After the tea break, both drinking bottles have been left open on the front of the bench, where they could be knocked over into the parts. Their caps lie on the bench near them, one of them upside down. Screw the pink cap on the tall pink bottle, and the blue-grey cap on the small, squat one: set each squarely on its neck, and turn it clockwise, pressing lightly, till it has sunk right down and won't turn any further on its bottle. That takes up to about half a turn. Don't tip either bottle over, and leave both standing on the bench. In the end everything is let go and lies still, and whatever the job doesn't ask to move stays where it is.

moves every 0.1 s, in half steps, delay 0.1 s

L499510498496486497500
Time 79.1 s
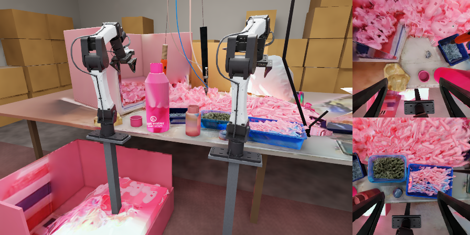C519 R593536507514588546595502468098 L427538563516589542594499467098

L499518498493472495500
L504534494487458491500
L507538492488450488500
L508544489488444488500
L508544489488442488500
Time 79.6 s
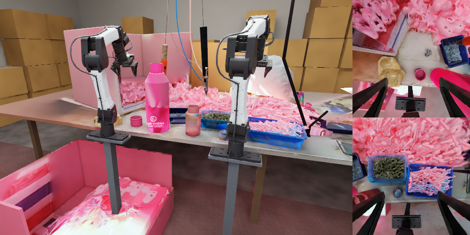C519 R593536507514588546595502468098 L429546561512593534599492487098

L510542488488440490500
L511544490488440490500
L512548488488440490500
L512548488491440491500
L513548485491440491500
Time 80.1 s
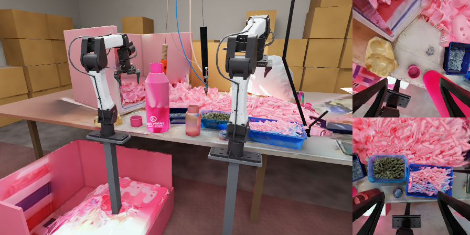C519 R593536507514588546595502468098 L432558556506597524597489521098

L515548486491440491500
L514550484490440494500
L514550484490440494500
L514552484488442495500
L514552484489444496500
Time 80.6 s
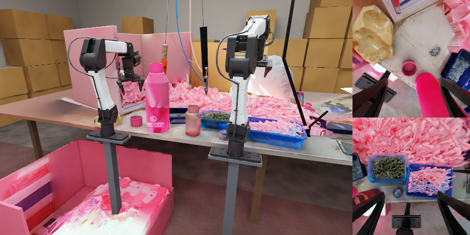C519 R593536507514588546595502468098 L436569551503599516585489552098

L514554484489448496500
L514554484488452499500
L513552485488454499500
L513550485488456499500
L512550483490460498500
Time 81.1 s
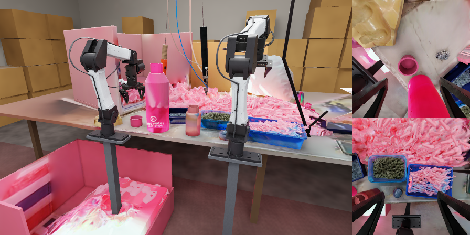C519 R593536507514588546595502468098 L438580547501600508568494573098

L512548483490462498500
L514548482490468498500
L513546485490472498500
L512546488492476497500
L510544488493480499500
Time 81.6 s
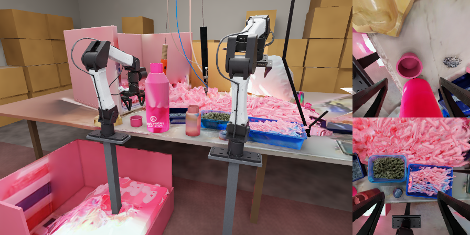C519 R593536507514588546595502468098 L440589544500600503553498585098

L507530492496486500500
L505526493496490500500
L504524494496492500500
L502528490496494500500
L501522488494496501500
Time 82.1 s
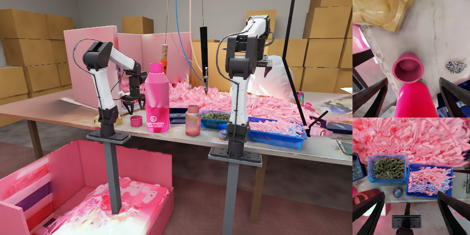C519 R593536507514588546595502468098 L441594544501600502548497588098

L499518489
L498516487495498503500
L497520484493500504500
L495522480491500504500
L494518483491500504500
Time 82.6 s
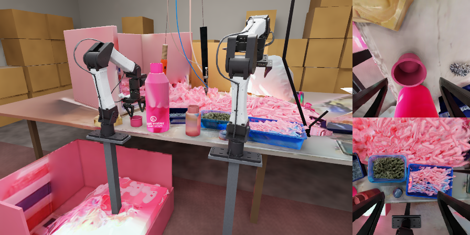C519 R593536507514588546595502468098 L441597544501600502547498588098

L495512485493500504500
L497508488495500503500
L497506488
L497506488495500503500
L496504487495500503500
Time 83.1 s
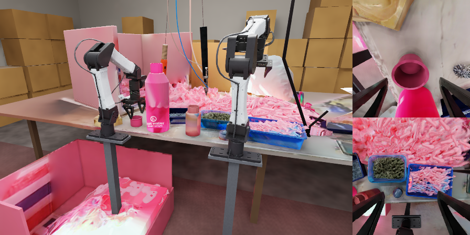C519 R593536507514588546595502468098 L441599543500600501548499588098

L497504488495500503500
L497504490
L497502490
L496500493
L497500495
hold
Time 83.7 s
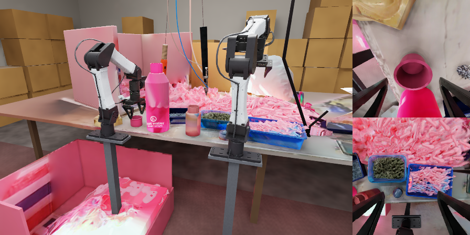C519 R593536507514588546595502468098 L441599542499600499548501588098

hold
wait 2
L504518509504500498500
L509536518507500496500
L509550518507500496500
L508552521507500496500
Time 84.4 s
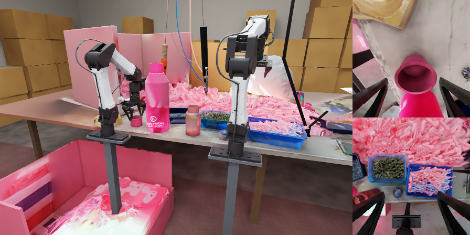C519 R593536507514588546595502468098 L440604541498600497547503588098

L508542521509500496500
L508534521507500496500
L505530515505500497500
L503528510
L502520508
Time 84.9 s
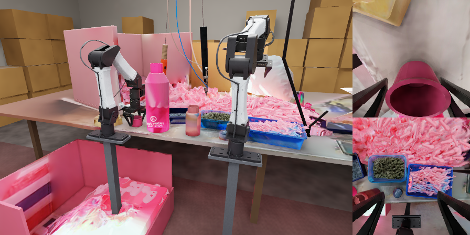C519 R593536507514588546595502468098 L440612540498600497547504588098

L505510511
L508502516
L507500514
L503500512
L503500512
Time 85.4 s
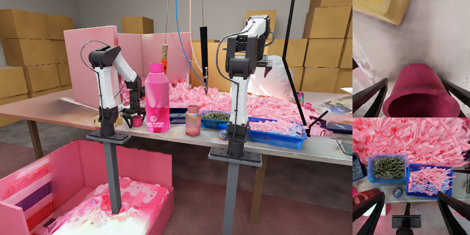C519 R593536507514588546595502468098 L440613541499600498547503588098

L503500510502500499460
L504500507500500500460
L503498505500500500460
L502500504500500500460
L501500502500500500460
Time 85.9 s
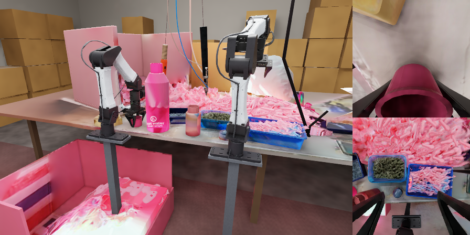C519 R593536507514588546595502468098 L440613541499600499547502588068

L501500502500500500460
R491496500501502502500 L496478493495500503490
R481494503504502505500 L490460485491502504490
R468488502507502505500 L493432490495504504490
R459484502510502506500 L496414495501506502490
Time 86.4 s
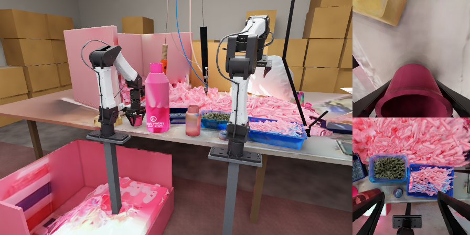C519 R592536508513588546595503468098 L440609542498600496547504588068

R456480501510502506500 L497404499506508499490
R453480500511500508500 L500404504514510497490
R453480500511500508500 L502410508519512497490
R450480502511500508500 L503410512525514497490
R462484501508500507500 L500434509520512499490
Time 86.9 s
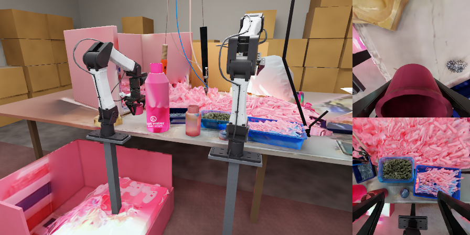C519 R582533509509585552596508471098 L443592546503600507551492586068

R464482500508500507500 L503434516525514497490
R462480501511500508500 L506430522531514496490
R462480501510500506500 L509432522530514494490
R455474500512498507500 L513418527540516491490
R453472500515498508500 L515414531545518491490
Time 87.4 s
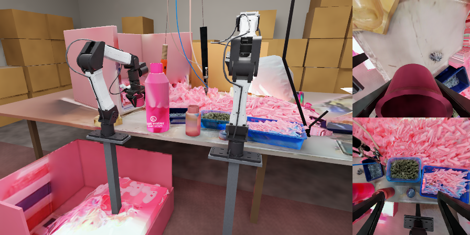C519 R575530509504583555596513475098 L445580549509597521556477580068

R467476501512500505500 L512430525537516493490
R465472501514500506500 L515420531542516491490
R459470502515500508500 L517412534548518490490
R466474503512500507500 L515426531542514491490
R463470502514500506500 L518412531548516490490
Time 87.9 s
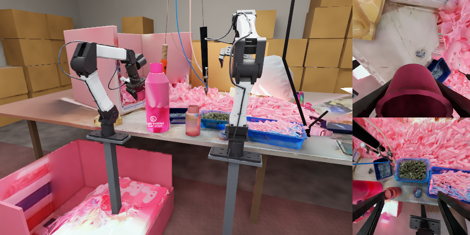C519 R565527509496580560596519481098 L448569551518590539562459567068

R463468502515500508500 L520404532552516488490
R451460504518498509500 L524390531560520486490
R450456502520498510500 L524376531565520484490
R450452502521498512500 L526372530568520485490
R452454501521500512500 L525372528568520485490
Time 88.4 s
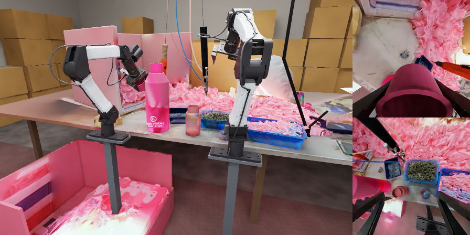C519 R555523509489575565596525487098 L451555554530576558565439546068

R453454503522500514500 L526372525569520486490
R453452503522500514500 L524372522569518486490
R455452504520500515500 L525374515569518486490
R453452503520500515500 L523378511569516486490
R453450505521500516500 L522384505569516486490
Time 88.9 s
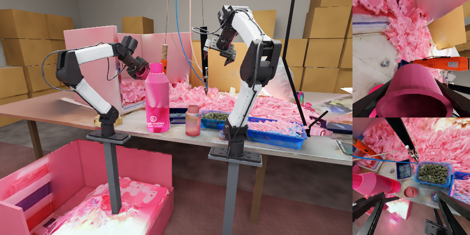C519 R543518508479569570594533496098 L456537555544550575564424514068

R454450502521500516500 L522384500569516486490
R456446501522500518500 L522382496571514485490
R454444502522500518500 L522378491572514483490
R454442502522500518500 L521380483572514483490
R453442503523500520500 L518378478572514483490
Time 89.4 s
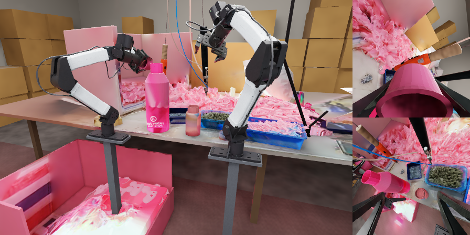C519 R532513507469561573591541505098 L461523553555521581559422480068

R453444503523500520500 L518378469574512482490
R452444501521500521500 L517384463574512482490
R452444501521500521500 L516388455573512480490
R452444501519500522500 L509388451572510478490
R452444501519500522500 L508390443574510477490
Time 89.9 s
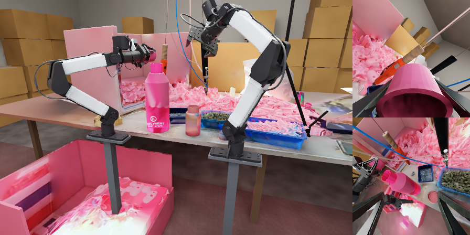C519 R520506505458551575586548516098 L468511547566491575551432447068

R449444500518500523500 L504394436571510477490
R448444499518500523500 L501400433569510477490
R450444498518500523500 L497402430568508476490
R453444499517502521500 L494410429564508476490
R457446499515502522500 L495418427562508476490
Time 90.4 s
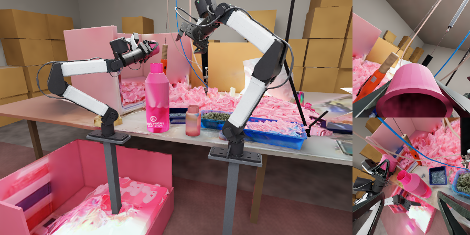C519 R508501502449541575580554525098 L473501537571464561541451423068

R459448498515502522500 L494426427557508476490
R461450497514502520500 L494432429554506478490
R462452496514502520500 L493438430551506477490
R463454498511502519500 L489440432549506478490
R468456498511504519500 L485446434548504479490
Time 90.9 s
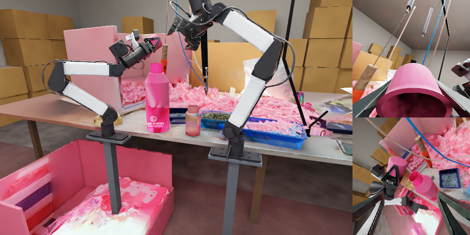C519 R499496499443533575575559531098 L477494526572446545533470411068

R469456495511502519500 L485450434545504478490
R471456494510502520500 L484454435543506479490
R471458494509502518500 L484458439541504480490
R471462496508504516500 L482460440539504479490
R473462495508504516500 L481462443535504481490
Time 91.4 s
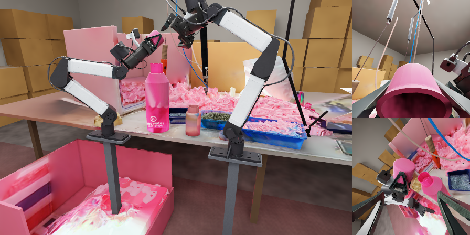C519 R491492497439526575570562535098 L480490517570435529528488405068

R484464499507504514500 L478470455527502482490
R491464500507504514500 L476474460525502483490
R491466500507504514500 L478478464522502485490
R489468496506504513500 L482480464520502486490
R490472498505504511500 L482484469518502487490
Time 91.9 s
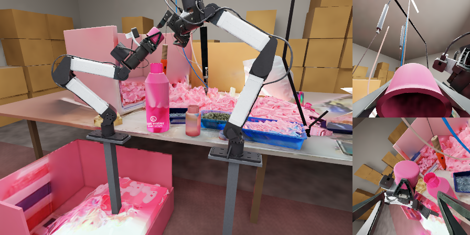C519 R488490495437522575567564537098 L480487511567429520526497404068

R488478499504502509500 L486486471516502488490
R490478498504502509500 L487490473514502491490
R489478496503500510500 L489490472512504492490
R493480499502502508500 L484490477512504492490
R496482502504502507500 L483490484509502491490
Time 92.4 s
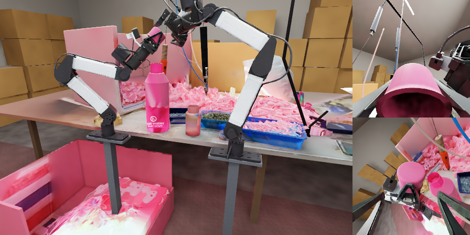C519 R486489494436521574566565538098 L482487508567428516525502403068

R499482503504504507500 L482490486507502492490
R501482502504504507500 L481490489506500490490
R501484502503502505500 L480490487506500490490
R501484502503502505500 L479490488506500490490
R501486502 L482492491505502493490
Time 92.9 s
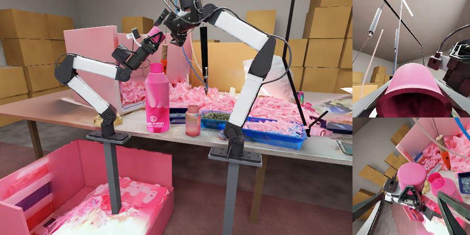C519 R485488494436520575565565538098 L481487507566426514524503403068

R501488502 L488494495
R500492500 L495498498
R500496500
hold
hold
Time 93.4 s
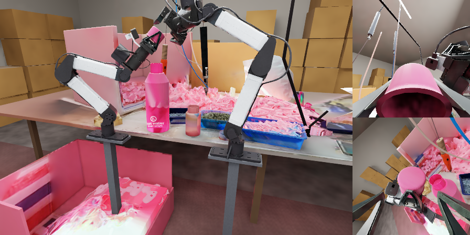C519 R485486495437517575564567539098 L481486506565425512523505403068

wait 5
R490502516498506501500
R480502532496512502500
R467506547496516500500
R463512556496518500500
R470512557497516499500
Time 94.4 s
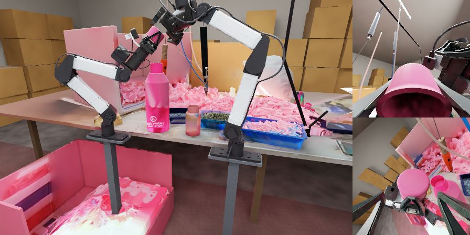C519 R480487500440519578567566534098 L480486506565425512523505403068

R476510552497514499500
R490500534500510500500
R500494518501506502500
R506494508
R508494507
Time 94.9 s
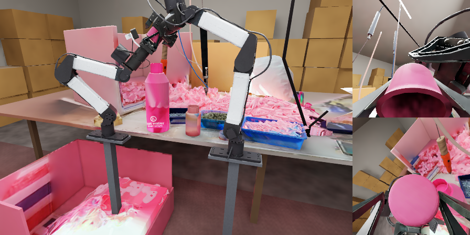C519 R475490505444521580569565531098 L480486506565425512523505403068

R508494507
R508494507
R507494505501504502460
R505496502501502502460
R503496501499502503460
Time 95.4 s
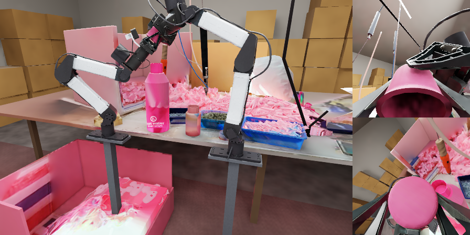C519 R476489506446521581570565530069 L480486506565425512523505403068

R502494499499500503460 L503502501
R502494499499500503460 L503502501
R502494499501500502460
R502494499 L503502501498498501529
R502494499 L503502501498498501529
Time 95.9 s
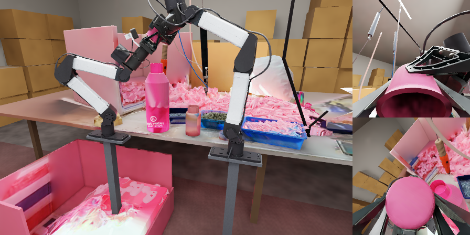C519 R476489506446521581570565529069 L480486506565425512523505403071

R502496499 L502500499498500501525
hold
R500508500
R499508498
R502508499 L480514496
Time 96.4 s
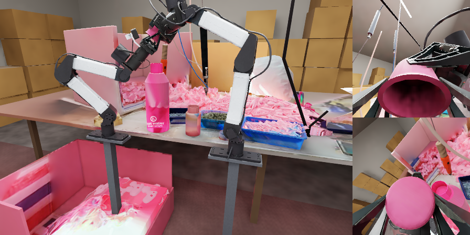C519 R476488506445519582568567530069 L481487506566426513524504403096

R504506498 L465532493
R504506500499500494490 L452552488502502499500
R507504501500500491490 L450556484502504499500
R503516510502500481490 L459562489502506504500
R498528519505500469490 L465562493504508507500
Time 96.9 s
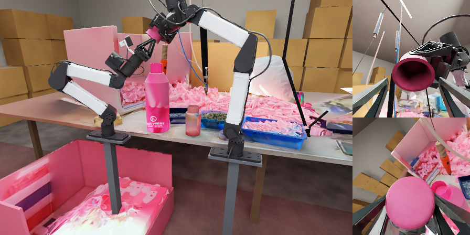C519 R477488507446520582569566530069 L471496505566426513523504403096

R489542528507500459490 L482564509504508518500
R479554530506500453490 L494564521502508523500
R477562531507498450490 L502560526502508528500
R480558532506498453490 L505562524502510530500
R486552531507500454490 L504560522500510531500
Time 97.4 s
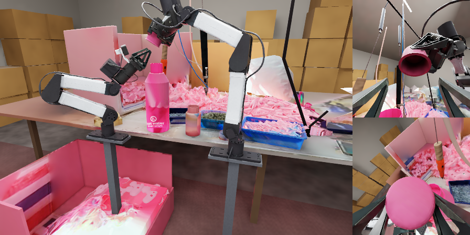C519 R475495512451527583582548532069 L467508512573433516528508404096

R486548531508500456490 L501556520498510532500
R485546529506500457490 L501554515498510532500
R488546530506498457490 L499554516496510533500
R491544531505498460490 L500556513495510531500
R495544531503500461490 L499556512495510531500
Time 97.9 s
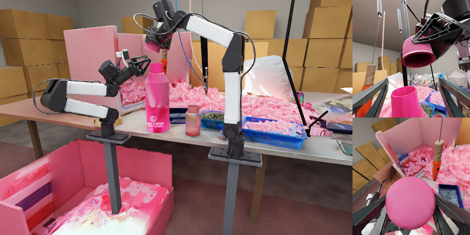C519 R472502518458534584590529533069 L465517520583448520530512405096

R495540531502500463490 L498554505494510529500
R495538531503500465490 L498550501496510529500
R500538531501498466490 L499550498495510527500
R502536530500498469490 L499550498494510525500
R500528522499498476490 L500538496495510518500
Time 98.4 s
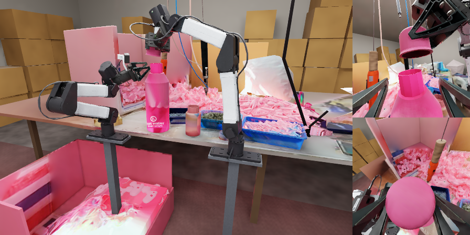C519 R472507524465538585593513533069 L464526524591463521528514405096

R498526519498498479490 L501532493496510515500
R496526515499498480490 L501526493498510514500
R497526517499498480490 L498526496498506514500
R498526514498498483490 L499522498496506511500
R498524514497500486490 L498520501497504508500
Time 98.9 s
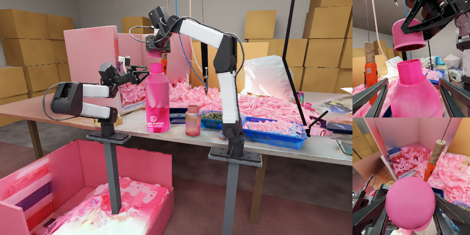C519 R473508527467540586594506533069 L463531524594471520524514404096

R496524515497500486490 L495518504497502508500
R497526517497500486490 L493518508497500508500
R497526517497500486490 L493514508498498505500
R497522512497500488490 L497510504
R496520506497500490490 L500506500
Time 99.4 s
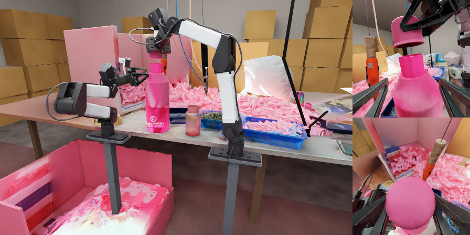C519 R473510529469541586595503533069 L462533525594475521525514404096

R495516504497498490490
R495516504497498490490
R495516503497498490490
R496516502496500493490
R498512501
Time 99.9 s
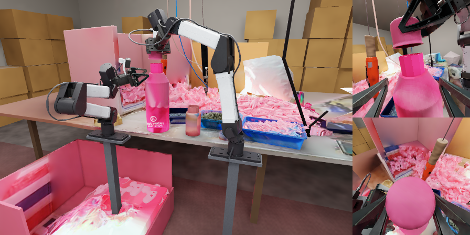C519 R473511529470543585594500533069 L463534525595475521525514404096

R500506500
hold
hold
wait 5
R500498500502498504490 L509496500496508502500
R499500498503494505490 L516494501495514503500
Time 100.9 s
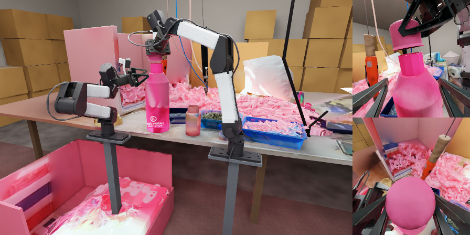C519 R473512529471544585594499533069 L463534525595476520524513404096

R501502497502494508490 L535490507487524504500
R504500494502492508490 L545480505487530504500
R505486491503492510490 L538470497495526503500
R508486489503492510490 L532472493500522500500
R508494489502492508490 L526480494502516499500
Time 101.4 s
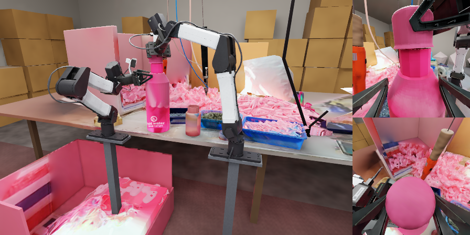C519 R473515530469544585594500534069 L469536529598483509510501400096

R509498491500494504490 L523482498502512499500
R505494493500494504490 L517488498502508499500
R501490493501494506490 L513494498504504498500
R501490493501494506490 L509496500
R501490493501496506490 L507502501
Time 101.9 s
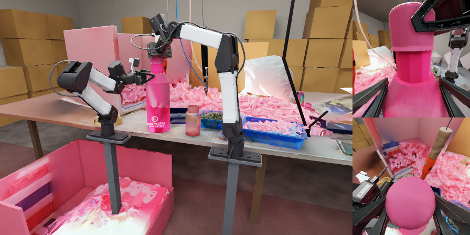C519 R475516529469544584594500535069 L472536528599483503503500400096

R501492493502496504490 L505508502500500500500
R499492494 L506514504
R500494496 L504518505
R499494498 L504518505
L504518505492498502500
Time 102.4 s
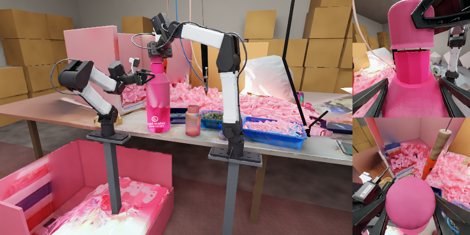C519 R475515528466543584593502536069 L472536528598482502502503400096

L504518505492498502500
L505518506490498503500
L505516506493498504500
L505516506493498504500
L505514506493498504500
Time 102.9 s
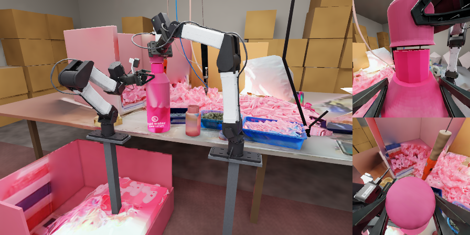C519 R475514528466543584593502536069 L473537528598482501502502400096

L504514507495498503500
L502512508495498503500
L501512506
L501510506
L501510506496498502493
L500510504496498502493
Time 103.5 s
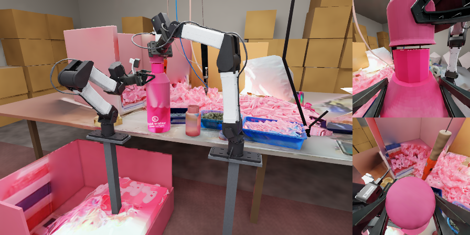C519 R475514528466543584593502536069 L473537528598482502502501400097

L502510504496498502493
L502510504
L500510504
L500510504
L500510504495500503504
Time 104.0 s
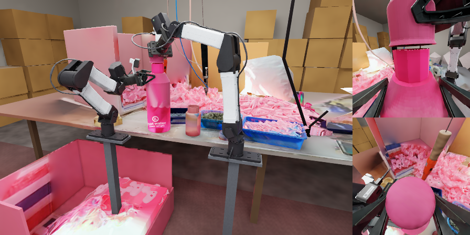C519 R475514528466543584593502536069 L473537528598482502502502400096

L501510502
L501510502495500503490
L501510502495500503504
L500510504
L500510504
L501510502
L501510502
L501510502
L501510502
L501510502
L501510502
R504502500 L501510502
R509504500503500501490 L501510502
R509504500 L501510502
